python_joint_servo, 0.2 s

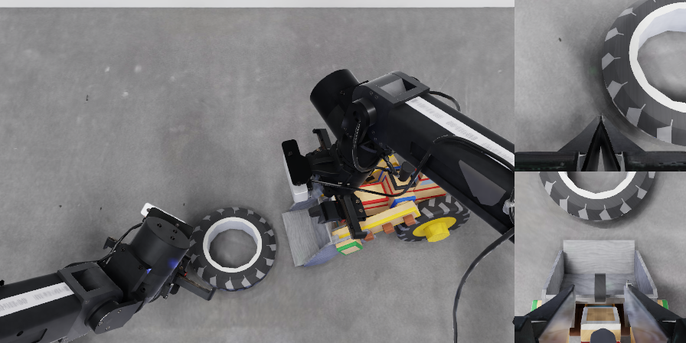R joints 29 108 88 -67 -13 -74, 303 -94 103, -5 23 -97, 98 21 0, 39. L joints -43 79 30 -8 -15 -10, 250 127 27, 55 -16 -82, -43 -89 -11, 0. Camera -3 2 716, 51 0 -86, 1 -100 1
right.servo_j([0.507, 1.891, 1.544, -1.164, -0.225, -1.285])
right.gripper.move(0.039)
left.servo_j([-0.749, 1.383, 0.528, -0.142, -0.266, -0.178])
left.gripper.move(0.000)

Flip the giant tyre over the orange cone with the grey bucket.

right.servo_j([0.512, 1.894, 1.520, -1.136, -0.225, -1.279])
right.gripper.move(0.034)
left.servo_j([-0.740, 1.408, 0.521, -0.103, -0.252, -0.170])
